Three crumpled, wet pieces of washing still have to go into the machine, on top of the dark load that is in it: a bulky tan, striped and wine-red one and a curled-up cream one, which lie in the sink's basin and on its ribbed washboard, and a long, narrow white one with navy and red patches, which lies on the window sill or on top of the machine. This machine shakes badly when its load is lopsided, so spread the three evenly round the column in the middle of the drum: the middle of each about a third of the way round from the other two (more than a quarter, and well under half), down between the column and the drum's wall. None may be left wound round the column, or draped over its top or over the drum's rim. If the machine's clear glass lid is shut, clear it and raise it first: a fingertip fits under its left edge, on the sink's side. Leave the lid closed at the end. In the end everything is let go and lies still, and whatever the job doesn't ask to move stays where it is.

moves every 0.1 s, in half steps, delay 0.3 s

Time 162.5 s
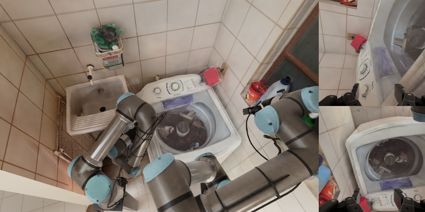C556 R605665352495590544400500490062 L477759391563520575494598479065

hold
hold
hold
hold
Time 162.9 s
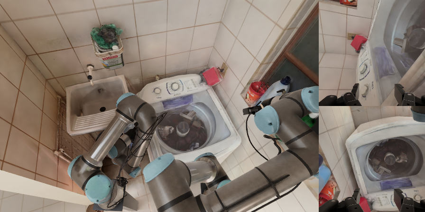C556 R605665352495590544400500490062 L477759391563520575494598479065

done
